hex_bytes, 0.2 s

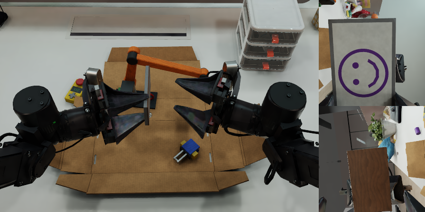R 40 490 366, -93 0 36, 0 100 0, 81. L -35 491 343, 95 0 30, 0 -100 0, 59. Camera 698, 0 82 58, 100 0 0

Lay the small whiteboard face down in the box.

7F28019938078097F911D800800800800800800787
